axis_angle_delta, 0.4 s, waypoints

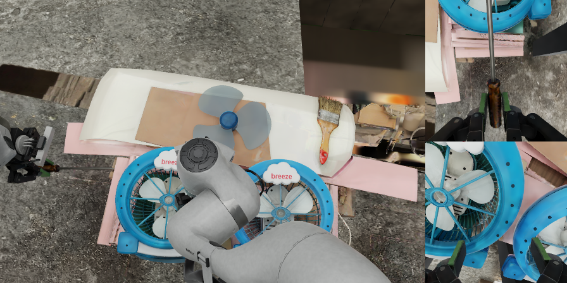R 371 39 211, 4 -4 -100, 44 -89 5, 86. L 383 431 284, 0 -30 -95, -100 0 0, 19. Camera 78 -7 1261, 39 5 -92, 12 -99 0

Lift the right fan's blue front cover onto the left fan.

right position: -0.1 -18.2 0.0; rotation: 0.01 -0.96 0.26 5.2
left position: 0.0 0.0 0.0; gripper: 0.0
